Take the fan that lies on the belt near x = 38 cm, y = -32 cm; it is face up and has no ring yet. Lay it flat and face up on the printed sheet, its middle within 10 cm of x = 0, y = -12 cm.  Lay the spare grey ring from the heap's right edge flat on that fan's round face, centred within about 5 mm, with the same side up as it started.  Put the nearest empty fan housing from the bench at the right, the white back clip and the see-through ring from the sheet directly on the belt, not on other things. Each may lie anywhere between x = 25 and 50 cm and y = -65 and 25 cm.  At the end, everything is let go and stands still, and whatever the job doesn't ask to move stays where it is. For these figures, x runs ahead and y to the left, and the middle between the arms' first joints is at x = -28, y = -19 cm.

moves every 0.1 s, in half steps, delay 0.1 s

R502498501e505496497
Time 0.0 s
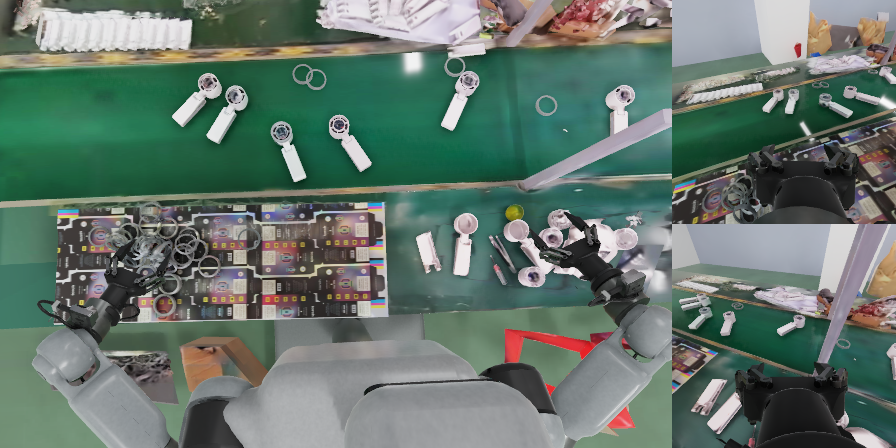C583 R619758286465556575590498543090e593739159 L394758272527558577594501467090e429734148

R508494502502498494500e518482486
R513488506502496486500e535464470
R511484507503494482500e553442459
R503478511505490481500e567422454
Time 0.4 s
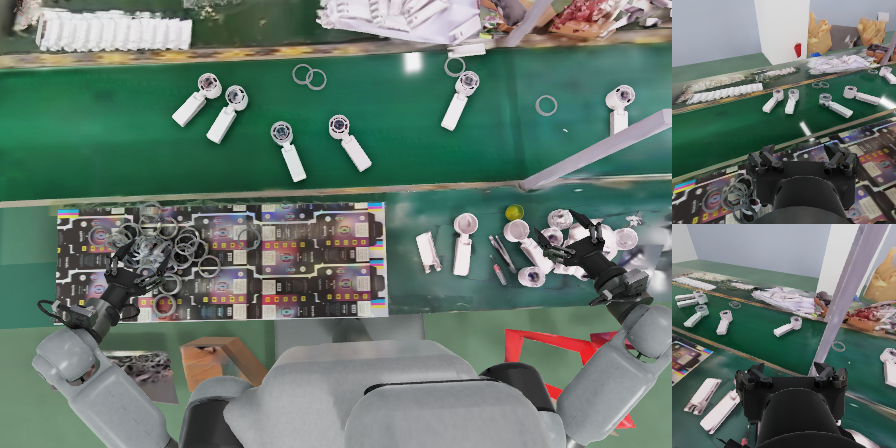C583 R622756287467556576590492544090e597734156 L394758272527558577594501467090e429734148

R494480515503488480500e579404453
R480480521502488484500e587388462
R462484525503486488500e590376473
R448494523502486494500e589368487
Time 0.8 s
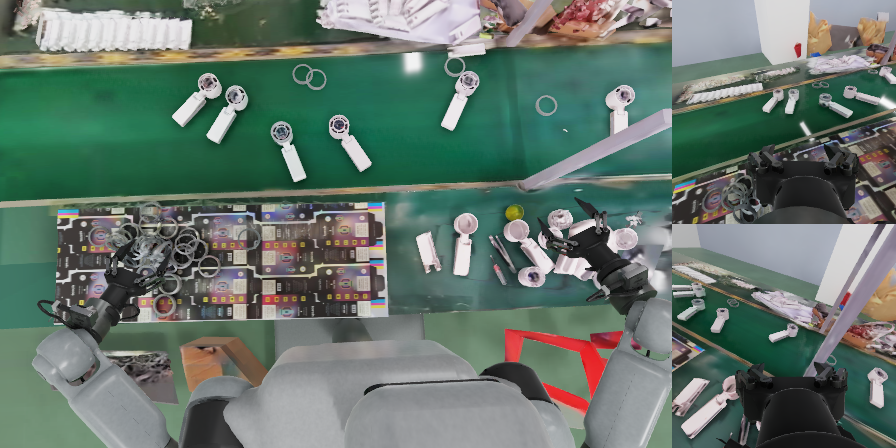C583 R620749293470555578586480548090e612716148 L394758272527558577594501467090e429734148

R436508520499490502500e586366503
R429520516496494507500e582368520
R428534507490496512500e575376535
R430544499488500513500e566390547
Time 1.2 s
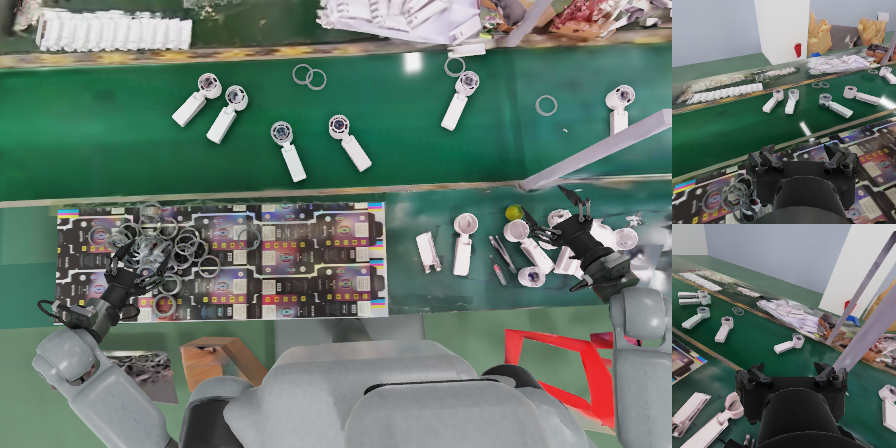C583 R610748299466552578585481549090e628692149 L394758272527558577594501467090e429734148

R438554491486504513500e556406553
R445556483484506514500e545424554
R458554480484508512500e536440549
R470544481487506509500e526458540
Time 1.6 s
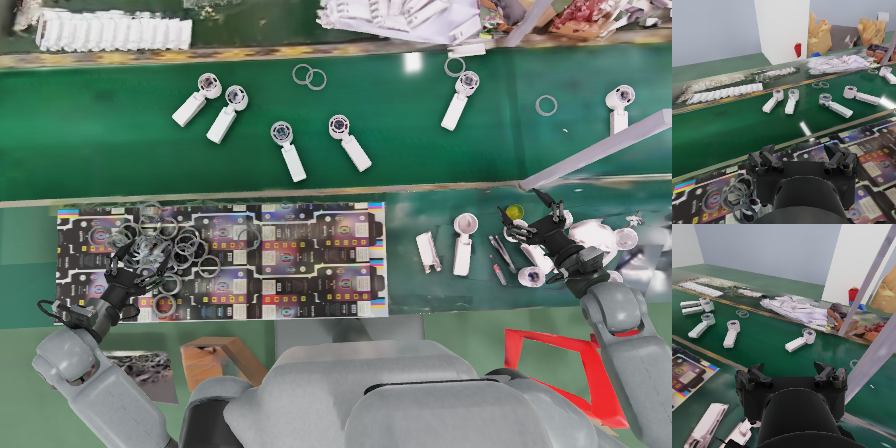C583 R600757298465554577589493545090e638675158 L394758272527558577594501467090e429734148

R478530483490502506500e516476525
R488516490e507490512
R493506496
R496502499
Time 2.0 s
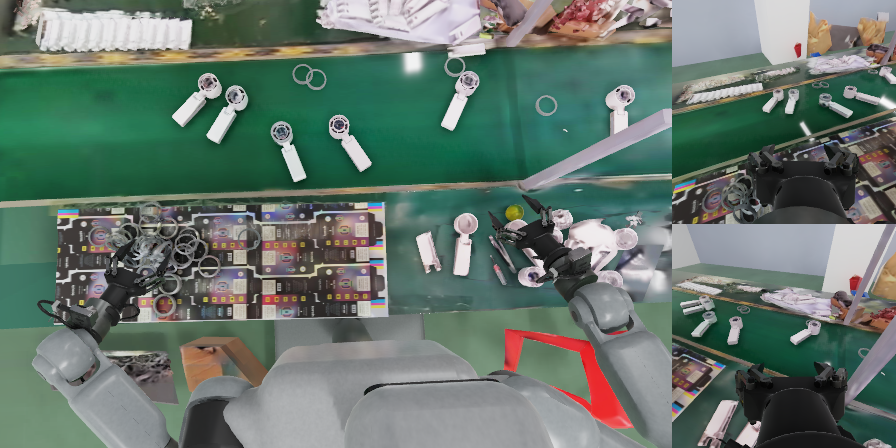C583 R597761296465557575590499543090e641670163 L394758272527558577594501467090e429734148

hold
hold
R474510511498500499472
R451518526497498497472
R430518535494494498480
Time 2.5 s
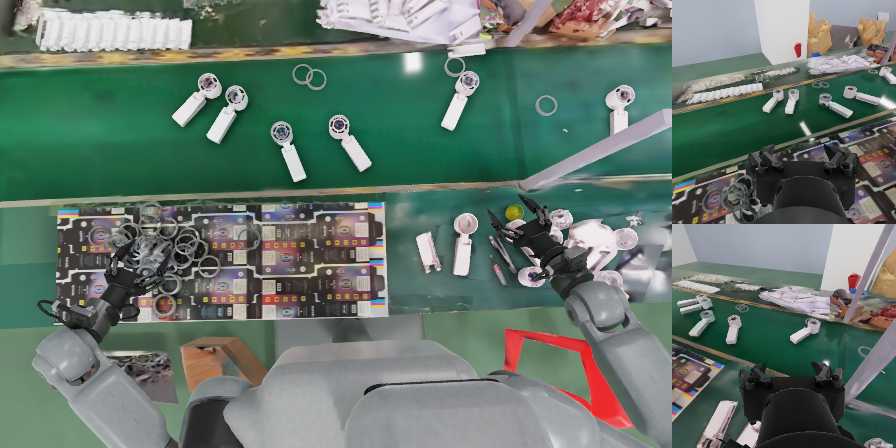C583 R595763298466558574591498542075e642671166 L394758272527558577594501467090e429734148

R428518536494494498494
R427518538497494497500
R426518536497494497500
R424520535494494498500
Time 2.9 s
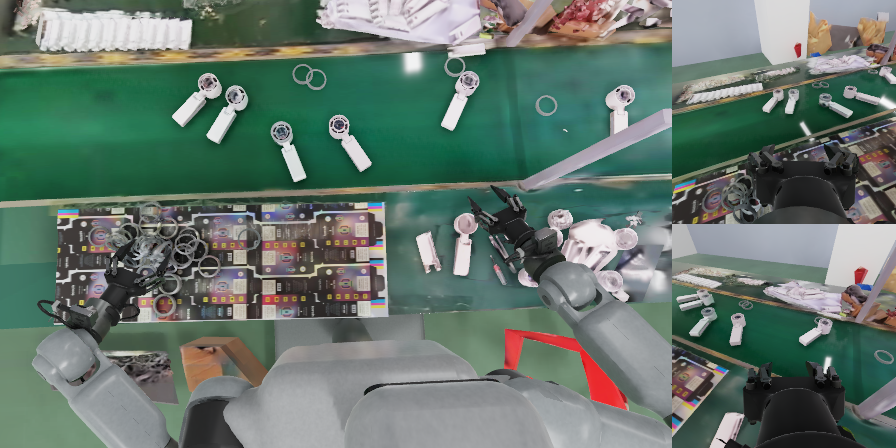C583 R583767305467561572590498544062e648673183 L394758272527558577594501467090e429734148

R424520535494492498500
R448512523497492497500
R454512525497494497500
R448518531495498496500
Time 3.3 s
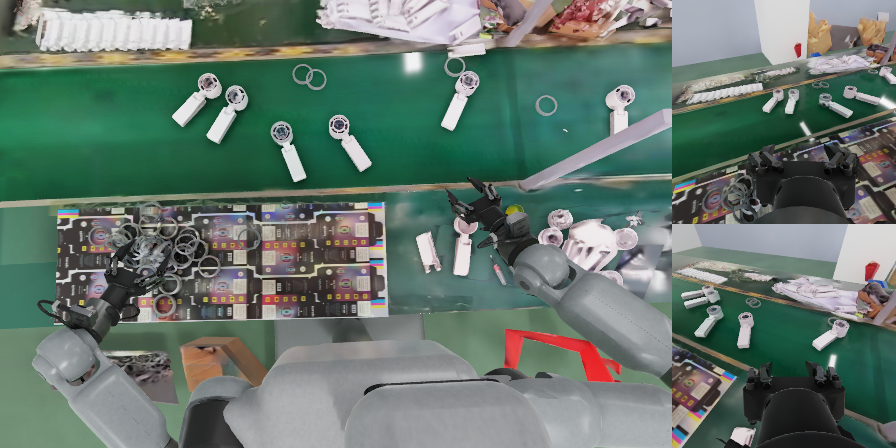C583 R572771310465564568589499546062e651672204 L394758272527558577594501467090e429734148

R434520538495494496500
R449514525497494497500
R454516525497494497500
R446520531497496497500
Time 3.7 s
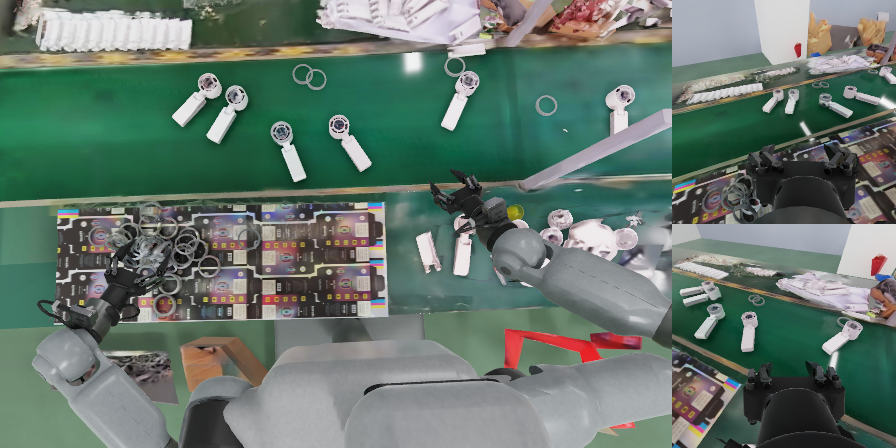C583 R562774315465567565588499547062e649670224 L394758272527558577594501467090e429734148

R433520540497496497500
R450514524497496497500
R451512526497494497500
R446518531497496497500
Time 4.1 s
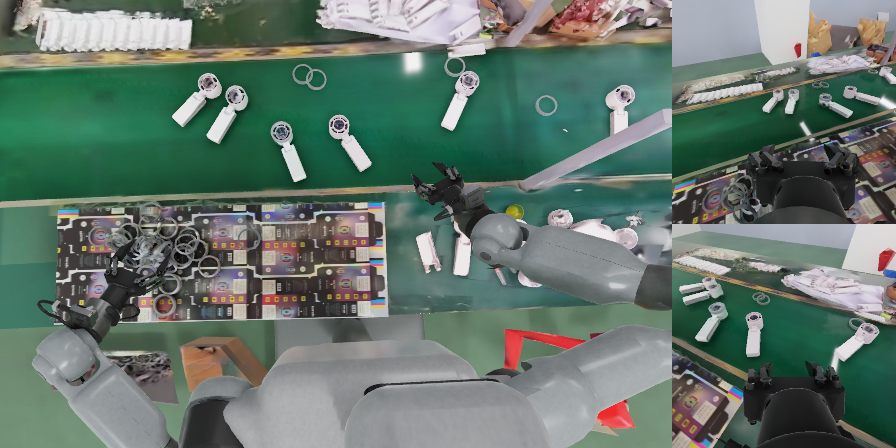C583 R552778321466570563587499548062e643670241 L394758272527558577594501467090e429734148

R435518540497496497500
R452514524
R453512527497496497500
R446520531495498496500
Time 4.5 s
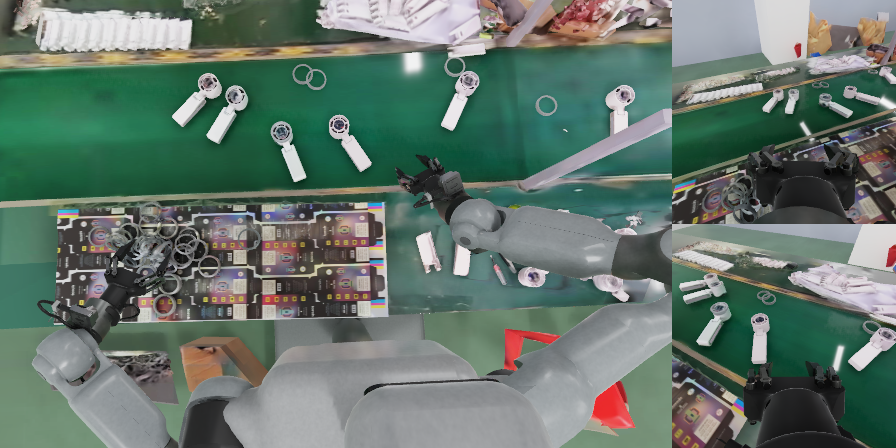C583 R543781326466572560587499550062e635671255 L394758272527558577594501467090e429734148

R433518542497496497500
R453512527
R453512527499496498500
R447518533495498496500
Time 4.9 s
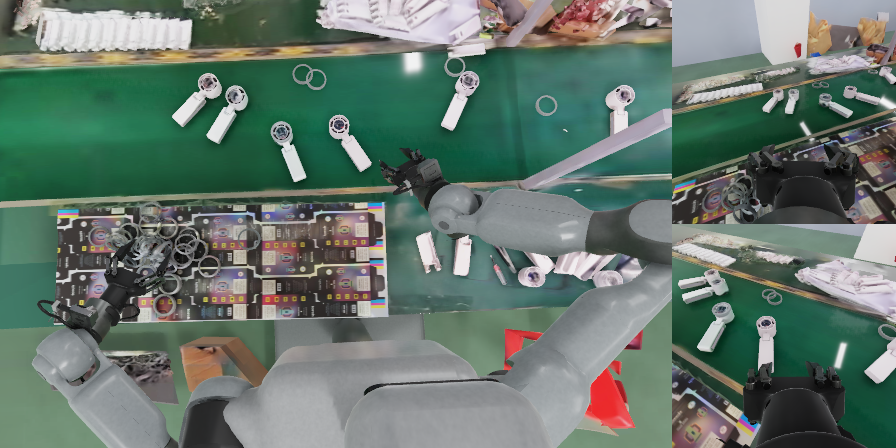C583 R533785332466575557586499551062e626673265 L394758272527558577594501467090e429734148

R433518540495496496500
R453510528
R453516527498498499500
R451526528496498499500
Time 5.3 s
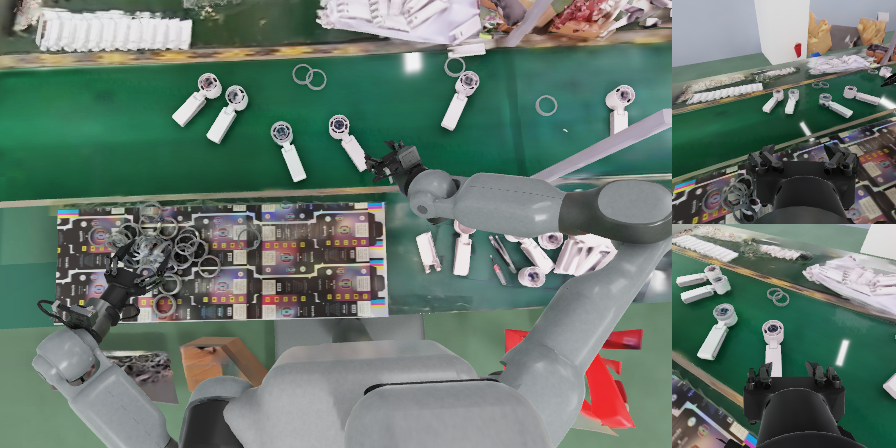C583 R523788337467577554585499552062e617675274 L394758272527558577594501467090e429734148

R446524531496496499500
R456518525
R465516521499498498500
R473518515
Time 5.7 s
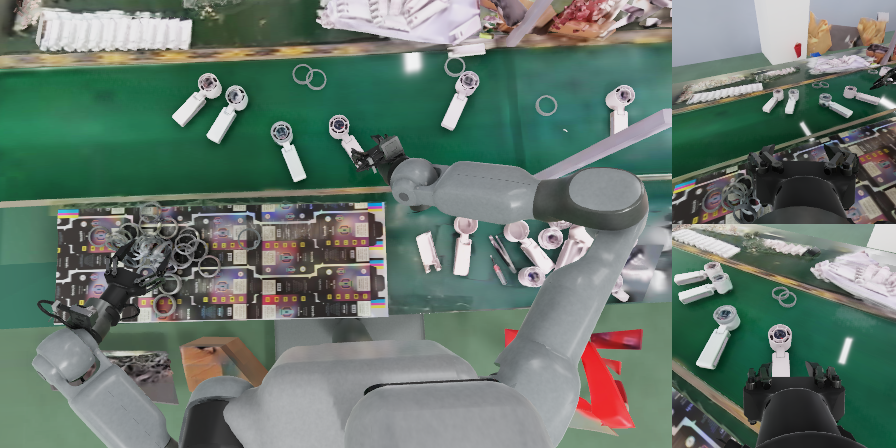C583 R515793342467579552584500554062e608678279 L394758272527558577594501467090e429734148

R476514512498500499500
R483512510
R485508510498498499500
R487508509
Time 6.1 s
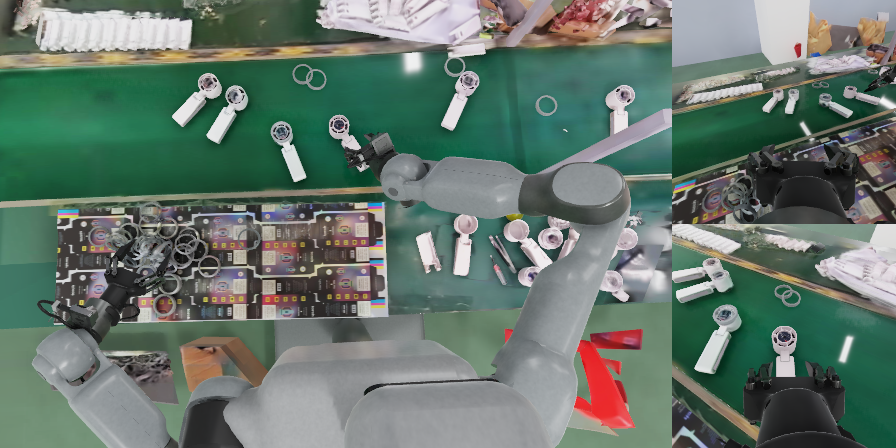C583 R511796344468580550584500554062e603680281 L394758272527558577594501467090e429734148

R489506509
R490506506
R492506506
R492504508
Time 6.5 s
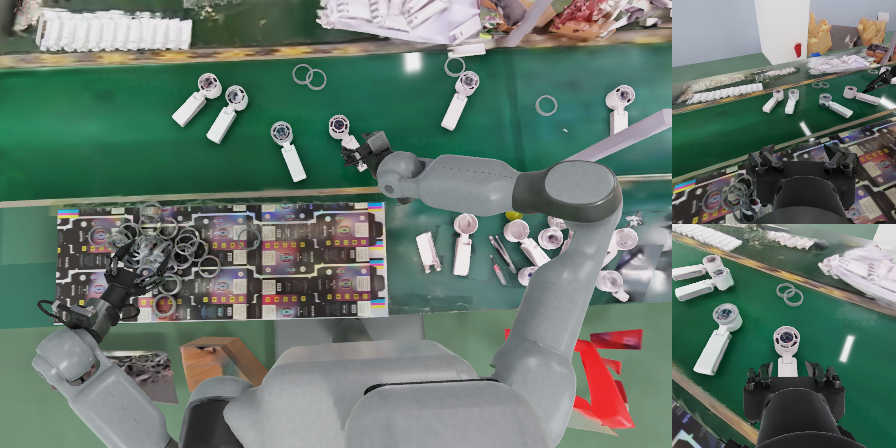C583 R509798345468580550584500555062e601681282 L394758272527558577594501467090e429734148

R492502508
R495500505
R497498503
hold
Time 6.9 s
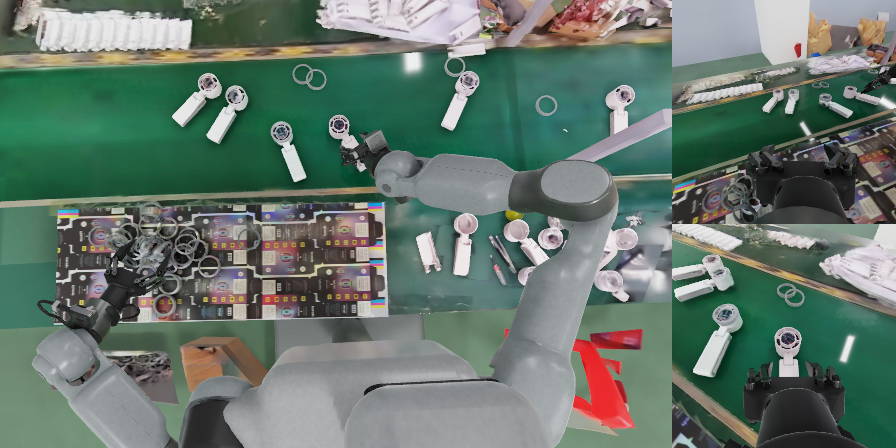C583 R508798345468580550584500555062e600682283 L394758272527558577594501467090e429734148

R499498504
R499498504
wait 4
R500512500
R499526502498500499500
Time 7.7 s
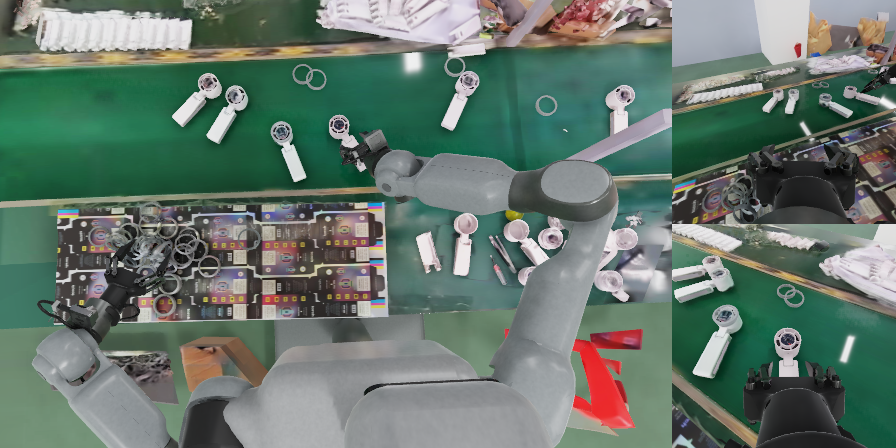C583 R508798346468580550584500555062e600682283 L394758272527558577594501467090e429734148

R500536500
R501536498
R501534496
R501530496
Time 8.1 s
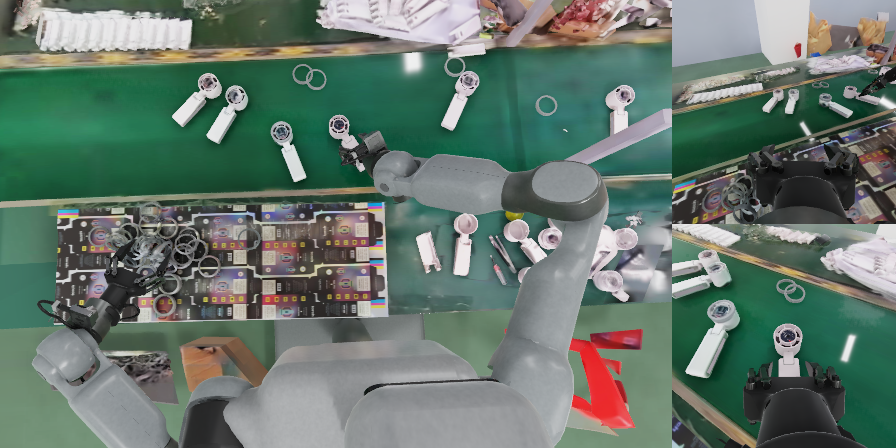C583 R508804346467581550584500554062e598685283 L394758272527558577594501467090e429734148

R503524497
R503520497
R502512499500498500460
R502506499500498500460
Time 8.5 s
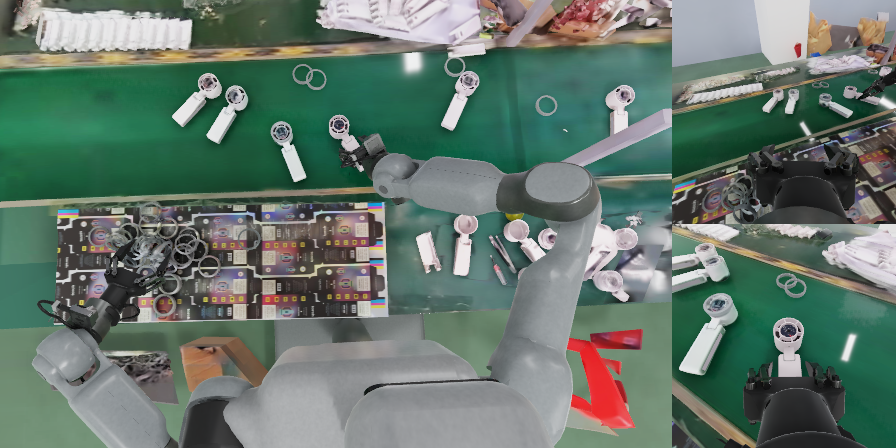C583 R508808346467581549584501555056e597688283 L394758272527558577594501467090e429734148

R504502499501500498464
R504502499499500498480
R504502499499500498480
R502502499500500500480
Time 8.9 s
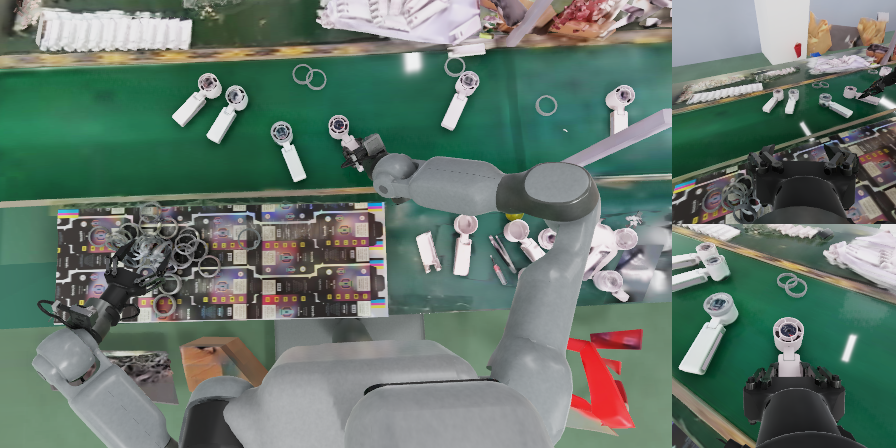C583 R508808346467581549583500555036e597688283 L394758272527558577594501467090e429734148

R502494499
R503484497
R502466499
R501450504
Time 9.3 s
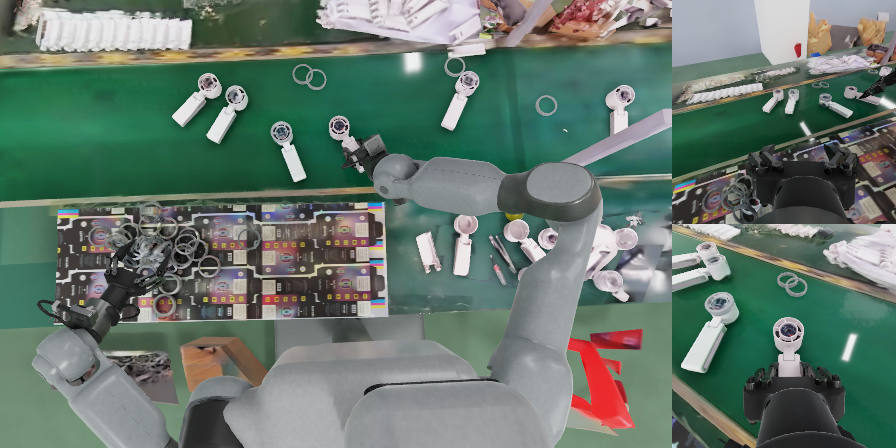C583 R508807345467581549583501555036e597687283 L394758272527558577594501467090e429734148

R500446506
R500448506
R501468504
R498484506
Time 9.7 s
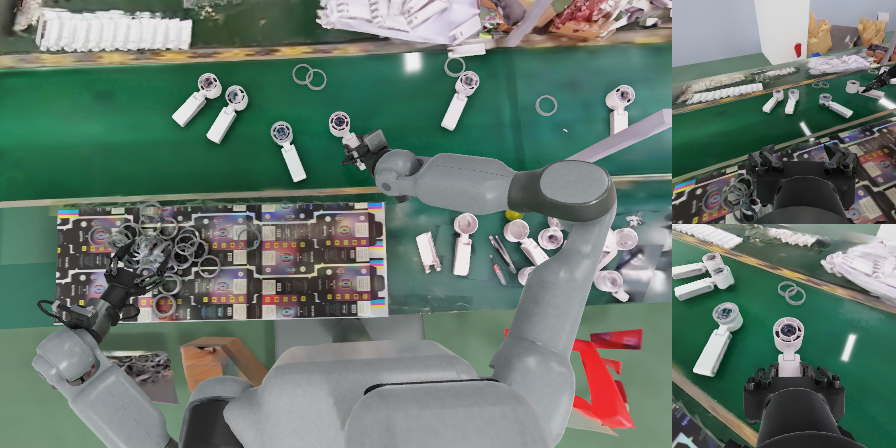C583 R508799345467581549583501555036e600682283 L394758272527558577594501467090e429734148

R501494502
R500496500
R499496502
R499496502
R499496502
R499496502
R499496502
R499496502
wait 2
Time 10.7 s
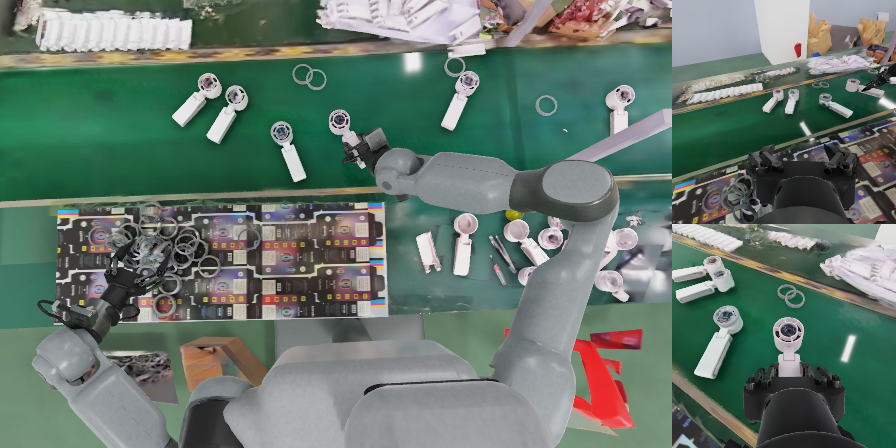C583 R508797346467581549584500555036e600682283 L394758272527558577594501467090e429734148

hold
R496498470500498500490
R489498441500494500490
R486500444498494499490
R491502443498494499490
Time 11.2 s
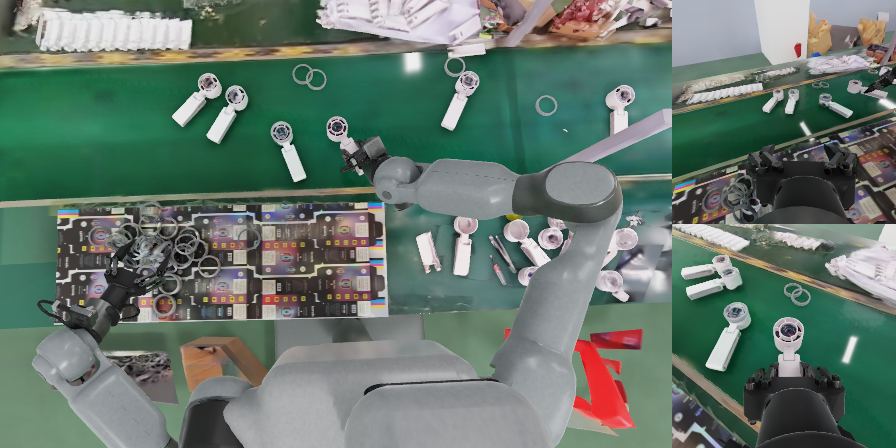C583 R506796340466581549582500557036e602681282 L394758272527558577594501467090e429734148

R491500435500492500490
R486500422500490500490
R492504446
R491504443498494499490
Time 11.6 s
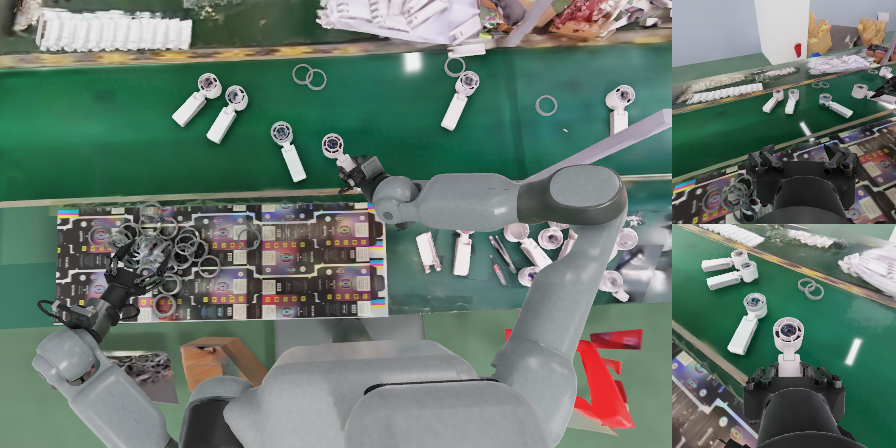C583 R504796328464580547579500561036e604681281 L394758272527558577594501467090e429734148

R491502435498494499490
R486502417498492499490
R491504442498494499490
R491504442498494501490
